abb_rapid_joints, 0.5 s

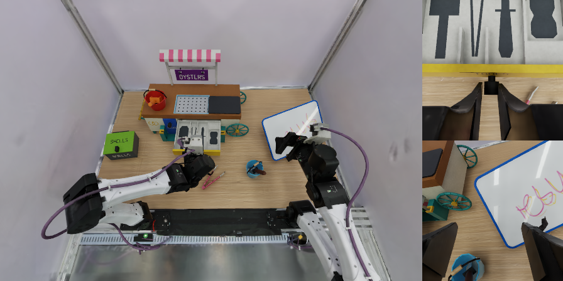R joints 7 28 32 -18 2 17, 253 -274 225, 97 7 -24, 0 -96 -27, 87. L joints -62 75 42 -16 -50 -41, 239 90 117, 87 -3 -49, -4 -100 -1, 18. Camera -116 13 863, 51 2 -86, -1 -100 -2
T_ROB_R: MoveAbsJ [6.6,28.1,32.1,-18.5,2.4,16.9], vmax, fine, tool0;
T_ROB_R: g_MoveTo 87.0;
T_ROB_L: MoveAbsJ [-62.3,75.2,41.9,-16.1,-49.7,-40.6], vmax, fine, tool0;
T_ROB_L: g_MoveTo 18.1;

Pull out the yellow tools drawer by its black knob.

T_ROB_L: MoveAbsJ [-64.7,73.2,40.2,-17.7,-50.6,-43.4], vmax, fine, tool0;
T_ROB_L: g_MoveTo 4.4;
